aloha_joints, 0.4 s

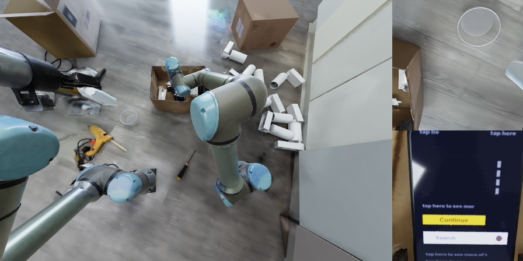R joints 112 -49 86 -140 -93 11, 641 85 13, 19 4 -98, -20 98 0, 87. L joints 72 -127 113 -103 -82 -16, 372 367 423, 46 1 -89, -2 100 1, 88. Camera 76 6 771, 29 -6 -96, -7 -100 4
[1.265, -2.211, 1.964, -1.797, -1.425, -0.275, 1.00, 1.956, -0.847, 1.505, -2.435, -1.617, 0.192, 0.99]

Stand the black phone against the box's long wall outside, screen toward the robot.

[1.265, -2.211, 1.964, -1.797, -1.425, -0.275, 1.00, 1.959, -0.868, 1.530, -2.444, -1.618, 0.195, 1.00]
